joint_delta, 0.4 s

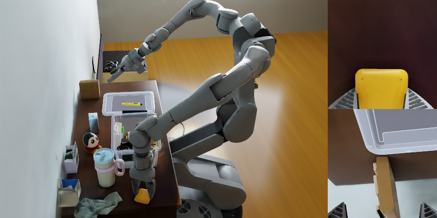R joints 16 -81 -124 -113 -72 8 39, 661 -390 148, 76 -11 -64, 15 99 1, 88. L joints -20 53 143 -69 -14 -18 -54, 521 433 16, 0 0 -100, -91 42 0, 58. Camera 553 1570 1242, -9 -82 -56, -99 10 0

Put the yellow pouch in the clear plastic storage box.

R500500500500500500500502 L445522505465500506460495
